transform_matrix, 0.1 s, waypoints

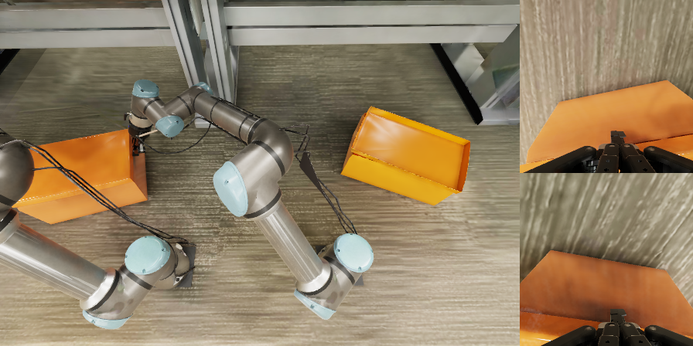R 404 462 174, -19 45 -87, -90 -44 -3, 0. L 291 888 185, 4 -37 -93, 100 5 3, 0. Camera -185 -36 998, 51 1 -86, -1 -100 -1
right matrix: 0.398 -0.898 -0.188 0.404 -0.779 -0.439 0.448 0.462 -0.484 -0.032 -0.874 0.174; gripper: 0.000
left matrix: -0.039 0.998 0.043 0.291 0.927 0.053 -0.373 0.888 -0.374 0.025 -0.927 0.185; gripper: 0.000

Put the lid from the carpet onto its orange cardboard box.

right matrix: 0.381 -0.898 -0.217 0.402 -0.793 -0.439 0.423 0.463 -0.475 0.011 -0.880 0.162
left matrix: -0.053 0.999 0.013 0.293 0.912 0.053 -0.408 0.885 -0.408 -0.010 -0.913 0.165
